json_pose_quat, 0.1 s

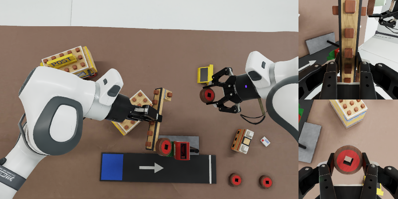R 563 -202 247, -4 58 -81, 98 18 8, 52. L 482 -20 289, -19 -77 -60, 1 -62 79, 32. Camera 450 10 878, 15 -2 -99, 0 -100 2
{"right": {"position": [0.563, -0.202, 0.247], "rotation": [0.209, -0.600, -0.740, -0.222], "gripper": 0.052}, "left": {"position": [0.482, -0.020, 0.289], "rotation": [0.437, 0.895, -0.037, -0.086], "gripper": 0.032}}

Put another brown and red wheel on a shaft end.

{"right": {"position": [0.558, -0.180, 0.323], "rotation": [0.261, -0.574, -0.720, -0.290], "gripper": 0.012}, "left": {"rotation": [0.436, 0.895, -0.038, -0.085], "gripper": 0.000}}
